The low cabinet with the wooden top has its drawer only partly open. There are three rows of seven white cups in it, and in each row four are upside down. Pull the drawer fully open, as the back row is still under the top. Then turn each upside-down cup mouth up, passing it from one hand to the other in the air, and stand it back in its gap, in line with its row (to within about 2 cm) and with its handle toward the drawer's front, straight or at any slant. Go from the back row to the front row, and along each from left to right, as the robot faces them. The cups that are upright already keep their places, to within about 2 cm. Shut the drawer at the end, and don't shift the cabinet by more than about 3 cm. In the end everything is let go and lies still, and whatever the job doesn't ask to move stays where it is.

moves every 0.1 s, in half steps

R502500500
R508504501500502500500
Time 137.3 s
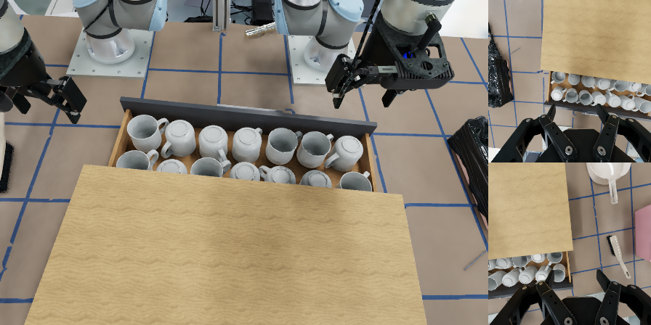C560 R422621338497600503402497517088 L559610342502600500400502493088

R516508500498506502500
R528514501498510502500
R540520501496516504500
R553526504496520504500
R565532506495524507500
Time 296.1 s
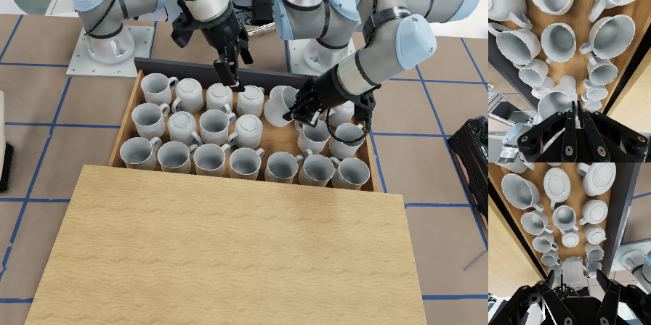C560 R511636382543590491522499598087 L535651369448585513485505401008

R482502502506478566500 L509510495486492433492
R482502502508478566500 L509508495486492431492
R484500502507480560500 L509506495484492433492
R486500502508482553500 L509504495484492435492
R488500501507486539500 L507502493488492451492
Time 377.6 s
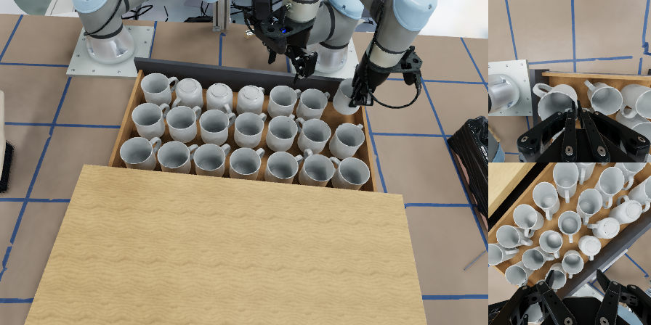C560 R535649400500600500433500574087 L586666393500600507497507400008

R471532511 L500530502
R471532511 L500528502
R475530509 L500526502
R475528509 L500524500
R479526509 L500524500
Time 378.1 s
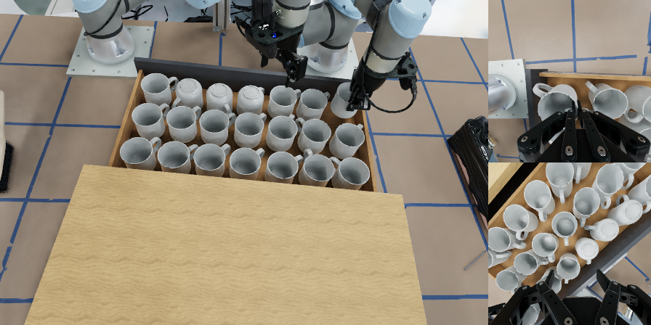C560 R531653401500600500433500574087 L586670393500600507497507400008

R479524509 L500522500
R481522506 L500520500
R483520506 L500518500
R485518506 L500516500
R485518506 L500516500
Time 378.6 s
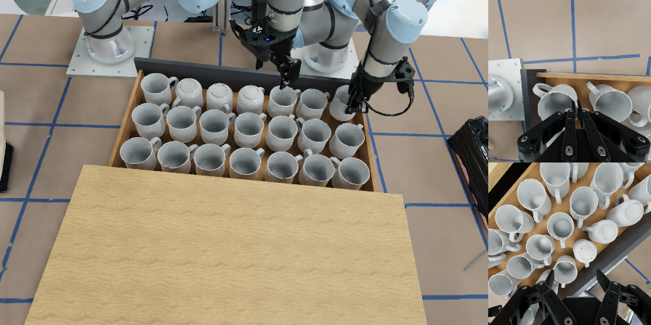C560 R528656402500600500433500574087 L586673393500600507497507400008

R487516506 L500514500
R487514506 L500514500
R489514505 L500512500
R488512503 L500512500
R490512503 L500510500
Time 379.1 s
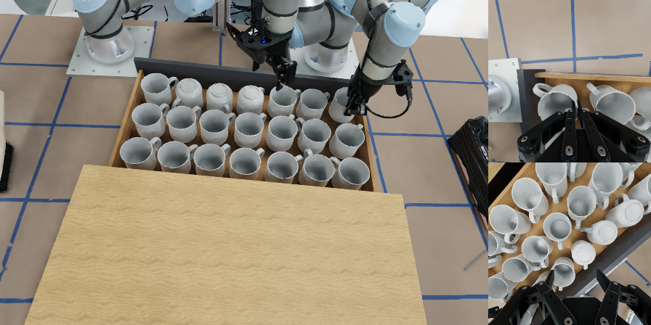C560 R526658403500600500433500574087 L586675393500600507497507400008

R490512503 L500510500
R490510503 L500510500
R492510503 L500510500
R492508503 L500510502
R492508503 L500510502
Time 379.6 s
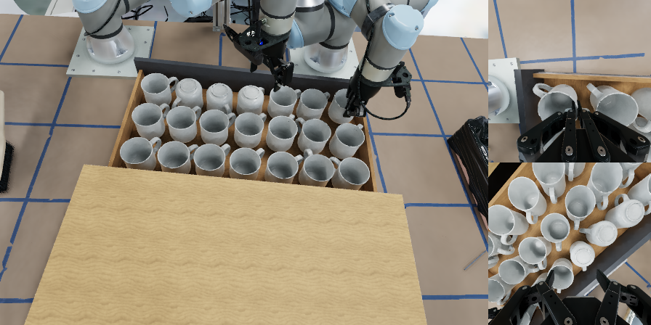C560 R525660403500600500433500574087 L586677393500600507497507400008

R494508503 L500508502
R494508503 L500508500
R494508503 L500508500
R494506503 L500508500
R494506503 L500508500
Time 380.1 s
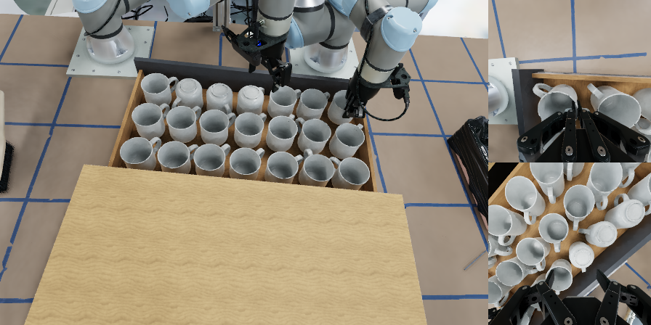C560 R524661404500600500433500574087 L586678393500600507497507400008

R496504502 L500508500
R496506502 L500508500
R496504500 L500506500
R496504500 L500504500
R496506500 L500504500
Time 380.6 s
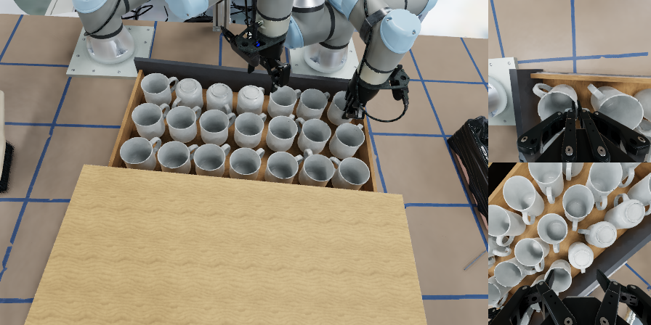C560 R523662404500600500433500574087 L586679393500600507497507400008

R496504502
R496506502
R496506502
R496504502
R496504502
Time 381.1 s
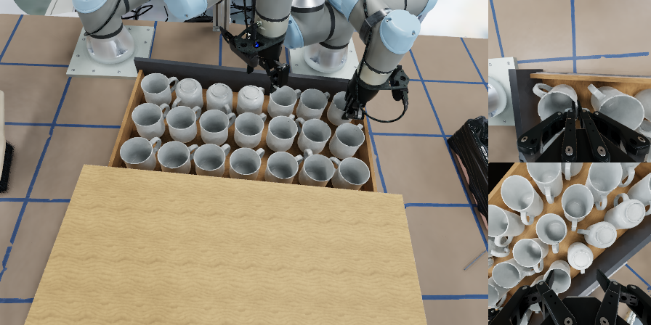C560 R522662404500600500433500574087 L586679393500600507497507400008

R496504502
R496504500
R496504500
hold
hold
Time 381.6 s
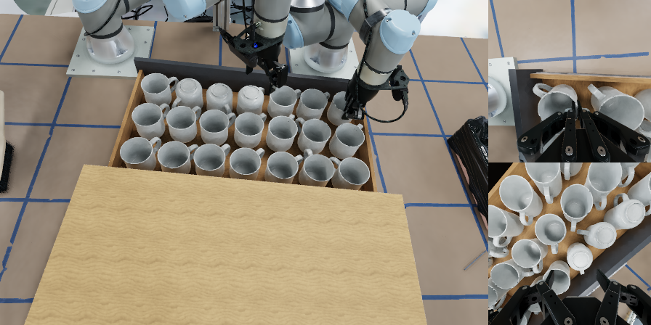C560 R522663404500600500433500574087 L586679393500600507497507400008

hold
hold
R494510503 L500500500500500500514
R489520505 L500498500500500500510
R483528508 L500498500500500500510
R479534509 L500492500500500500510
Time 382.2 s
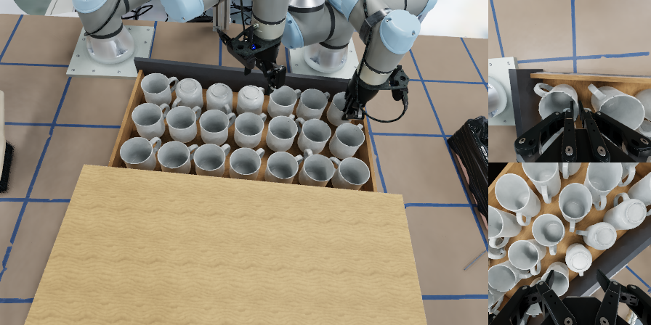C560 R521665405500600500433500574087 L586679394500600508497508400017

R477538511 L500486500
R479540509 L500478500
R481542508 L500472500
R487546506 L500468498
R491548505 L500464498
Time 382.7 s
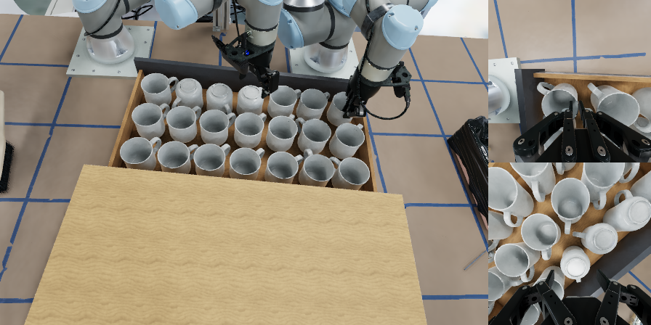C560 R518671406500600500433500574087 L586676394500600508497508400018

R494550503 L500464498
R496552502 L496464498
R498552500 L492464499
R498550500 L486466500498502502500
R500550500 L482468500
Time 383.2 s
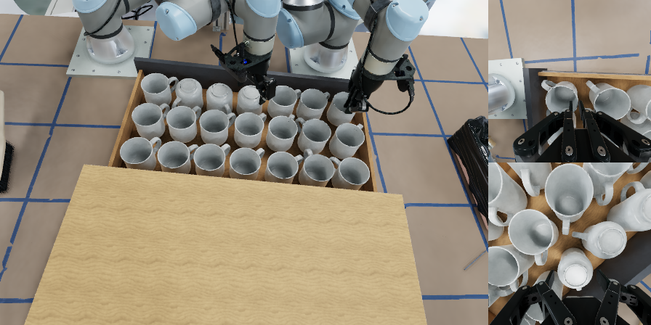C560 R517678406500600500433500574087 L585671394500600507496507400018

R500542500 L478470501501508510508
R500536502 L474472499502514516508
R500526502 L472474499505518522508
R500518502 L470476500503522526508
R500512502 L468480500503524528500
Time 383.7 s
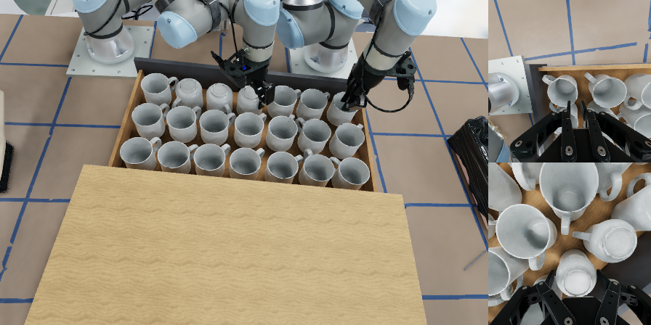C560 R517682406500600500433500574087 L581667394492599509489508401026

R500506500 L466482500503526530500
R500502500500500502460 L464484500501526530500
R500498500500500500460 L464484500501526530500
R500492500500500500460 L464484500501526530500
R500488500 L464484500500526532500
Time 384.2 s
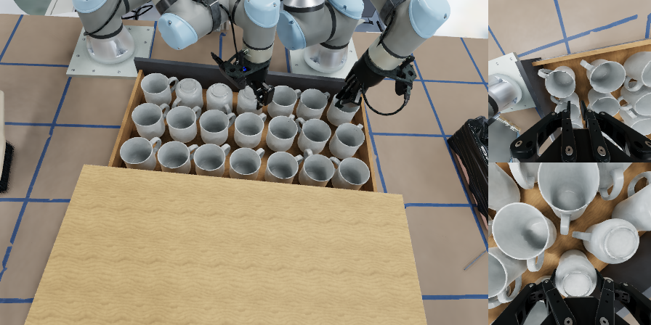C560 R517683407500600500433500574076 L576664394479597512474506404026

R500476500500500500460 L464484500500526532500
R500464500500500500460 L464484500498526532500
R502454498500500500460 L464486500498524532500
R502448498 L464486500496524533500
R502444498 L464486500496524533500
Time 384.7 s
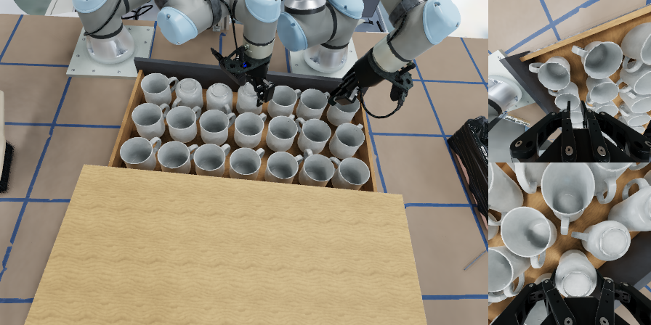C560 R517680407500600500433499574076 L571662394466593515462501408026

R502442500 L464484498496524533500
R502442500 L464484498494524533500
R502442500 L464484498494522533500
R502442500 L464484500492522533500
R502444498 L466486500492522533500
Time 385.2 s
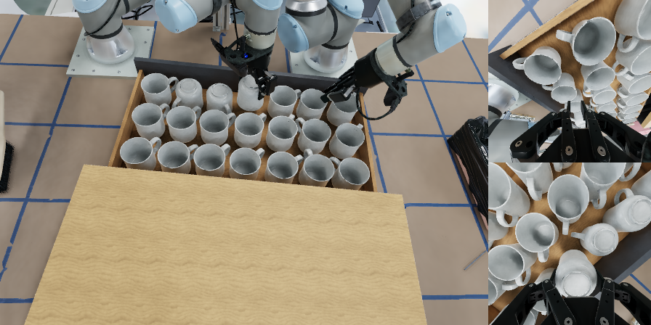C560 R517672407499600501433499574076 L565660394451585518450490414026

R502444498 L466486500492522533500
R502442498 L466484500492522533500
R502442500 L466484500490520533500
R502442498 L464484498490520533500
R502442498 L464484498488520534500
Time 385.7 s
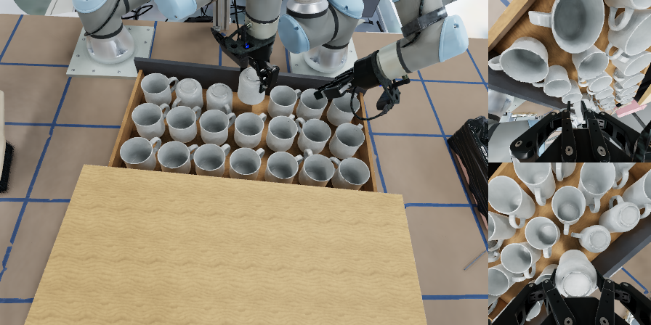C560 R517665406499600501433499574076 L560658395440578520444478420026

R502444496497500494490 L464484498488518534500
R503444494497500490490 L464484498488518534500
R505444489496498482490 L466484500488518534500
R504444485493496477490 L466484500486518534500
R506446483492496469490 L466484500486516534500
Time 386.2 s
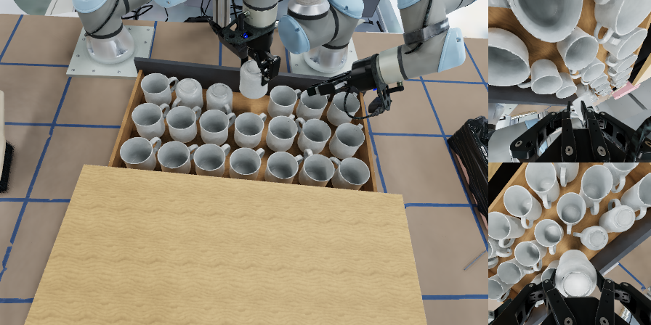C560 R518657405505600499433504574076 L554655395429566522442462428026

R506448481490494467490 L466484500484516534500
R506450481490494463490 L466484498484514534500
R506454481490494463490 L466484498484514534500
R506456483489494461490 L466486498484514536500
R506458483489494461490 L466486498484514536500
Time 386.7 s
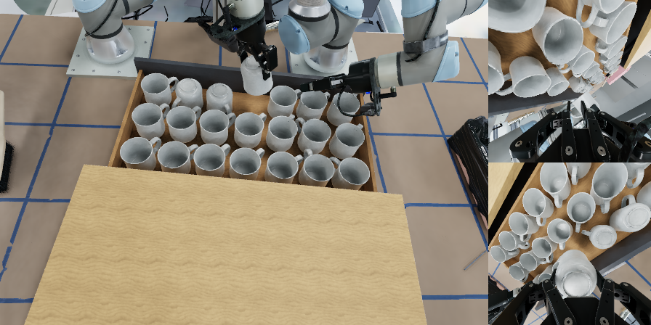C560 R519651403524597495433520571076 L548653395420555524445446437026

R506460485487494461490 L468486500484512536500
R506462485487494461490 L470486500482512534500
R505466487487494461490 L472486499482510534500
R505468487487494461490 L474488499482510534500
R505470489488496463490 L478488499482508534500
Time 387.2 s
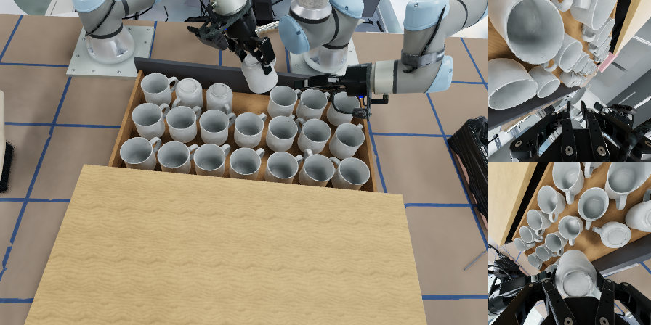C560 R519646401541591491436536568076 L544651395413543525451432445026

R505470489488496463490 L478490499480508535500
R505472489488496463490 L480490498480508535500
R505472491487496461490 L482490498480506535500
R503474492485494461490 L484492498480506535500
R503476492485494461490 L486492498480504535500
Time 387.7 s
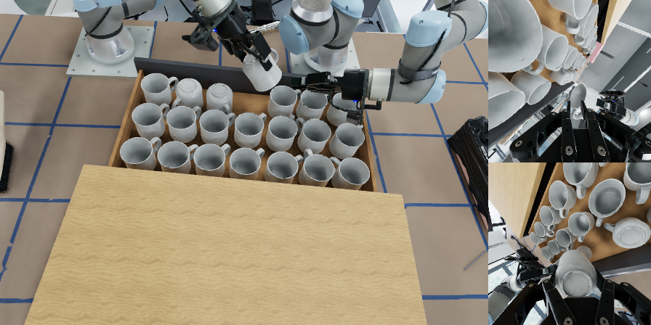C560 R520643399558580487443552564076 L541649395408529525463419454026

R503476494485494461490 L486492498480504535500
R503478494486496463490 L488492497480504535500
R503478494486496463490 L488492499480502535500
R502480496486496463490 L490494499478502535500
R502482496486496463490 L490494499478500535500
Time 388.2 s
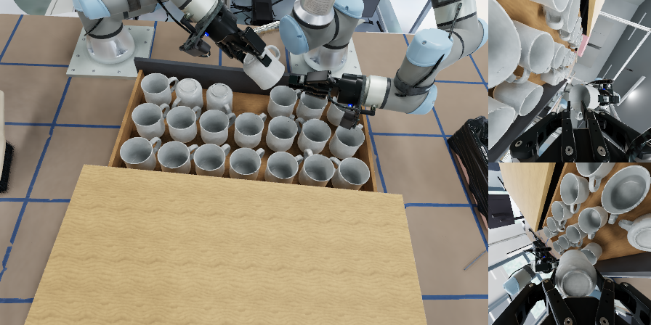C560 R521640398574565483455568558076 L538648395404513525479409465026

R502484496486496463490 L490494499478500535500
R502484496485496461490 L492494497478498535500
R502484496485496461490 L492494497480498535500
R502484496485498461490 L492494497480498535500
R502486498486498463490 L492496499480498533500
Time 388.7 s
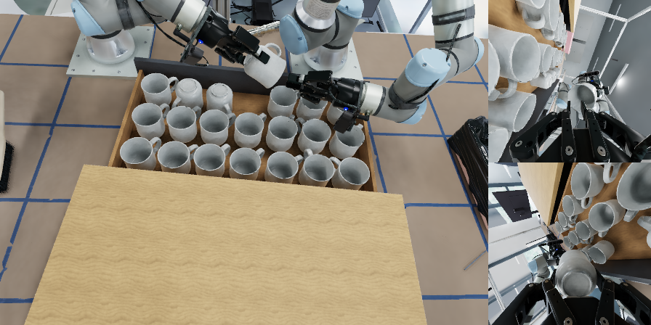C560 R521638397586547480468580551076 L537647395403498524496403476026

R500488498489498473490 L494496499485498526500
R500488500489498473490 L494498499488498520500
R500488498489498473490 L494498499492498515500
R500490498491498477490 L494498499495498511500
R500490498491498475490 L494498499497498506500
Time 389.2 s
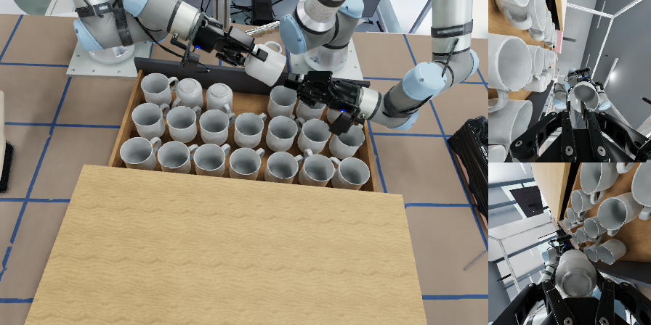C560 R521637397592533478480586546076 L536647395403489523507402482026

R500490498489498473490 L494498499
R500490498491500477490 L496498498
R502490498489500477490 L494498501
R502490498489500475490 L494498501
R502492498491500479490 L494498501
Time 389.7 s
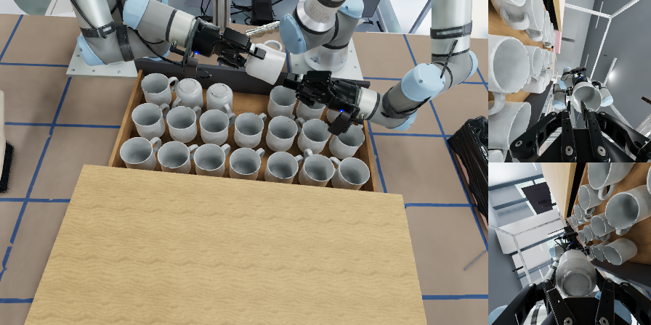C560 R522636397595522477490590542076 L536646395403488523508402483026

R502490496492498481490 L494498501
R500490496494498485490 L492498501
R500492496495498489490 L494498501
R500494496497500492490 L494500501
R500494496
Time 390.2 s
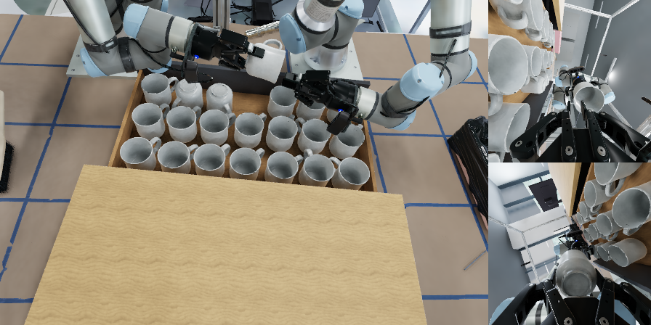C560 R522635396597512477498592539076 L535646395403488523508402483026

R500496498
R500496498
hold
hold
hold
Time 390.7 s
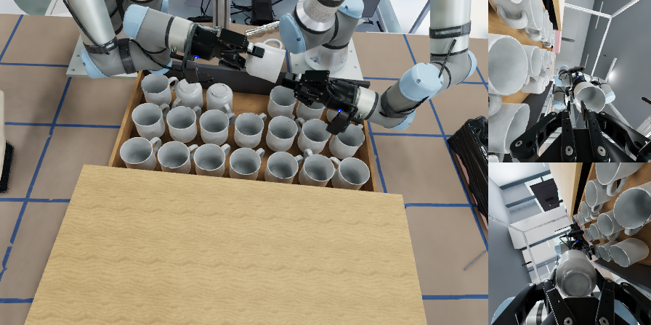C560 R522634396597511477499592539076 L534646395403488523508402483026

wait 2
L490498501
L478494505500502500500
L468494506
L463492508
L459492509
L455492511
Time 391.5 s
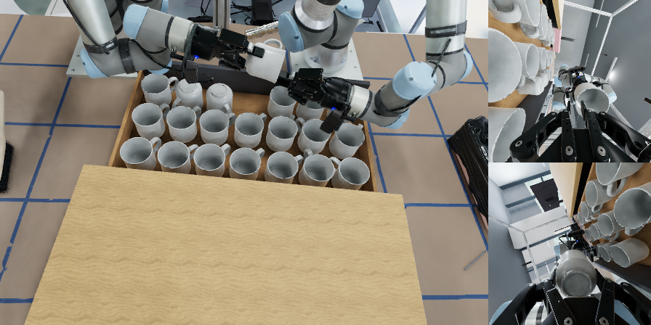C560 R522634396597511477498592539076 L530645396403488523508402483026

L455492511
L461494511
L465494508
L475496507
L482498504
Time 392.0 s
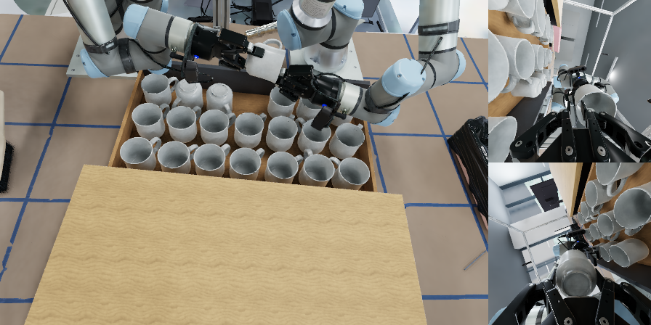C560 R522634396597511477498592539076 L524644397404488523508402483026

L488498503
L494498501
L496498500500500500474
L498498500500500500474
L498500500500500500474
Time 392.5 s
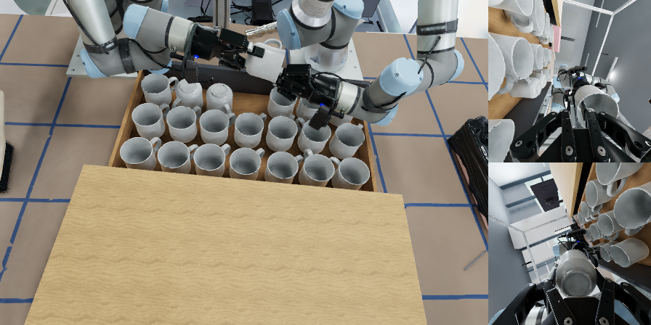C560 R522634396597511477498592539076 L523644397404488523508402483020

hold
L500500500500500500487
L500502500500502498493
R500500500500500500514 L500502500500502498493
R500500500500500500512 L500502500500502498493
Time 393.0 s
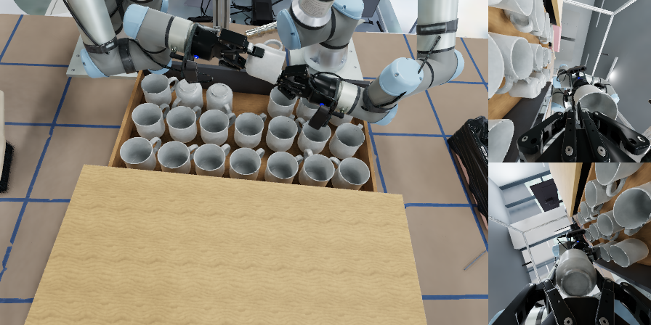C560 R522634396597512477498592539075 L523644397404488524508402482007

R490498501500500500512 L508504503
R478496505500500500512 L517508504
R467494508500500502511 L516512514500500496493
R459494509 L512514521501500494494
R455494511 L507516527503500490494
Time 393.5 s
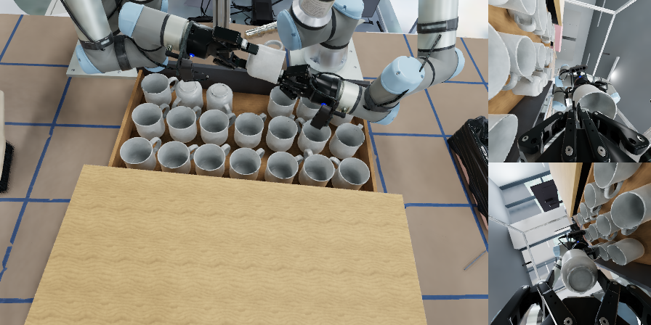C560 R518634397597512477498592539087 L524645399403490524506402482006

R453496510513502507500 L501518530505500477494
R453496510521502510500 L500520532508500463494
R453496510536506516500 L498520530510500450494
R451498510545508521500 L497520529513498442494
R451500510553510526500 L497518525515496436495
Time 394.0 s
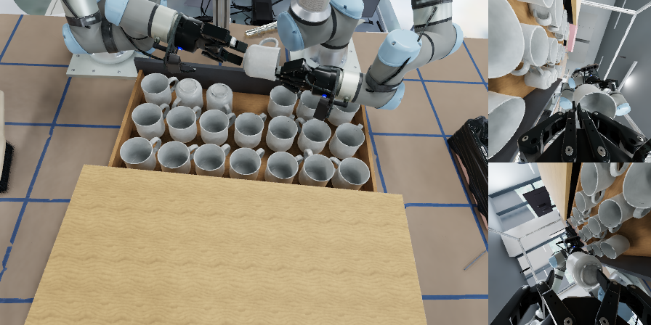C560 R511633398595521477493586551087 L524648403403508524487403478006

R449504510558514527500 L497518523514494434495
R449506510560516529500 L496516521514492434495
R449506510560518529500 L498516520514490432495
R451506512560522531500 L498514518512488432495
R453504510558524531500 L500514516512486432495
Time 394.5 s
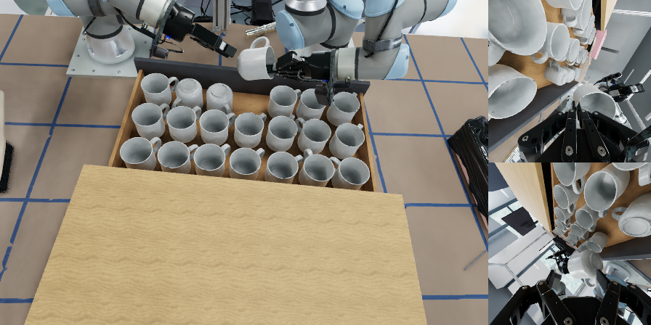C560 R504634399588541479488565575087 L523651407411539523455416470006

R455504509556526532500 L500512514510484432495
R459504509556528532500 L501512512510482434495
R461502509554530532500 L501510510508480435495
R465502508552532532500 L501510510508478435495
R466502506550534532500 L503508508506478435495
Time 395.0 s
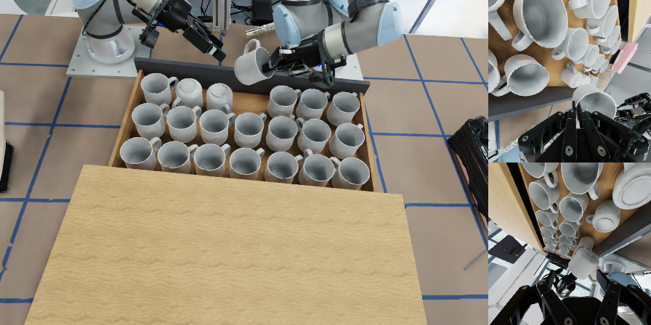C560 R498634399577561481492539592087 L523652409428567519432437461006

R468502506550536532500 L503508508504476435495
R470500505548538533500 L503506506502474435495
R472500505546538533500 L504504504501474436495
R474500503544540533500 L504502504499472436495
R476502503542542535500 L504502502497472436495
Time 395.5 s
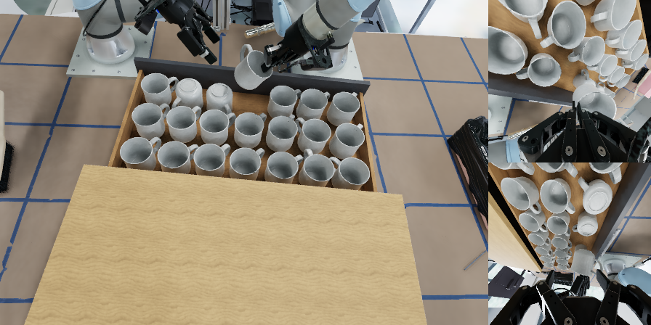C560 R494634400563576485504516599087 L524654410450585514421461452006

R478502503540544536500 L504502502495470436495
R478502503538546536500 L504502502493470436495
R480502502536548536500 L502502502491468439495
R482502502534548536500 L502502502489468439495
R482502502532550536500 L502500502488472445495
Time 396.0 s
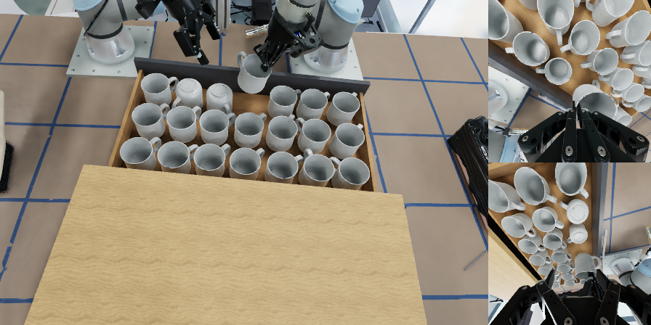C560 R491635400543590489529498596087 L524655412482598506421489440006

R484500502530550537500 L502500502488476453495
R484500502528552537500 L500500502490482467495
R484500504527552539500 L498500502493488479495
R486500504523552540500 L498502502497494488495
R486500504521552540500 L498502502497496494495
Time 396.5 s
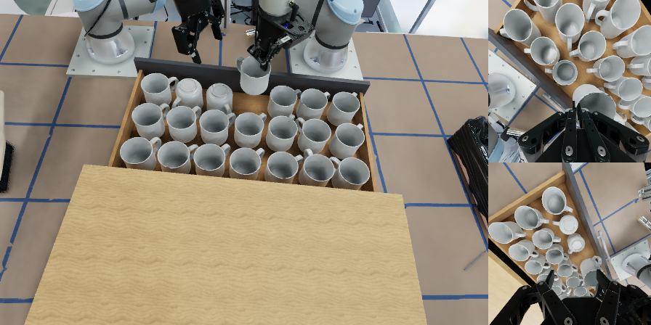C560 R488635401522597495554492584087 L524655413499600501426500433006

R486500502519552540500
R488500501515550539500
R490500501511538529500
R490500501507530523500
R492500501506522517500
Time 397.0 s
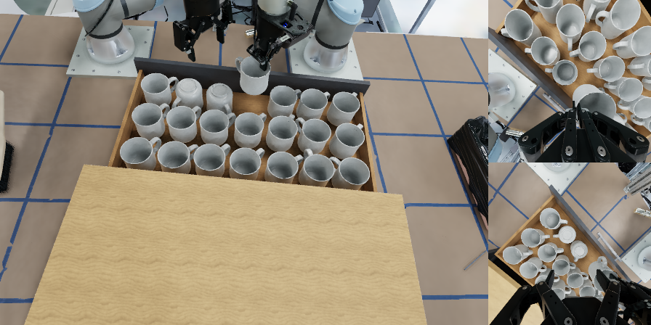C560 R487635401504600499573498568087 L524655413500600500426500433006

R492500501503516512500
R492500501503510508500
R492500501500506504500
R494500501
R494500501
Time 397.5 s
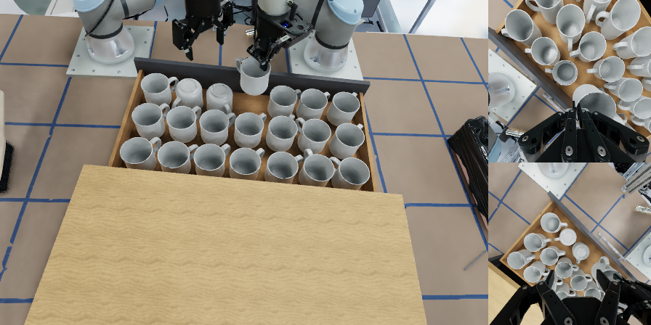C560 R486635401500600500577500564087 L524655413500600500426500433006

R492500501
R492500503
R492500503
R492500503
R492500501
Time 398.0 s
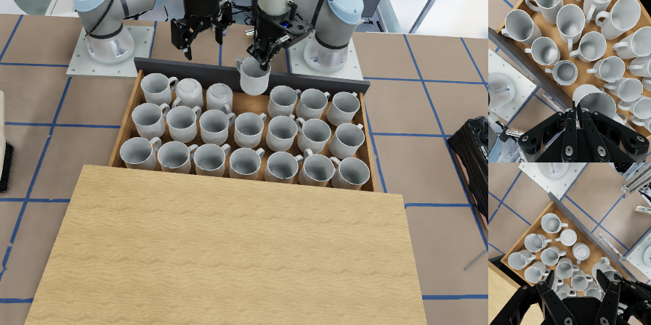C560 R485635401500600499577500564087 L524655413500600500426500433006

R494502501
R494502501
R496502502
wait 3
R502510504502496502500 L496510500496500502495
R505522505502492502500 L494522501493500505495
R509532507502484502500 L494534501493500505495
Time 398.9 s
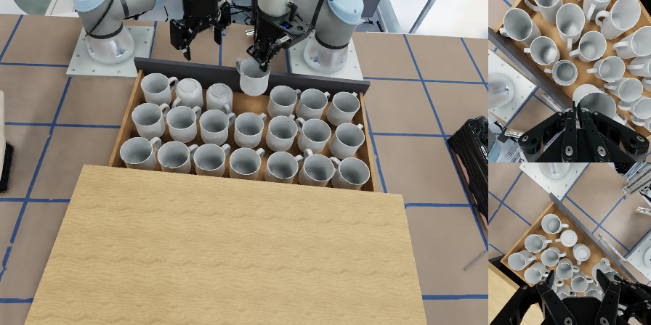C560 R484636401500600500576500565087 L524656413499600499426499433006

R513542507500474500500 L496540502495500505495
R513544507500470500500 L496544502
R515546506500464500500 L498544502
R515546508500462500500 L498544500
R515546508500460500500 L500542500
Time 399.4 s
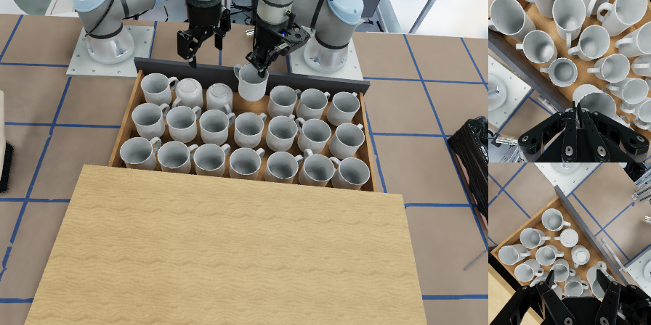C560 R486642402500600500566500575087 L524662413497600497426496433006

R515544508500460500500 L500540500
R513542509500458500500 L500538500
R513540507500458500500 L500534500
R513538507500458500500 L500532500
R513536507500458500500 L500530500
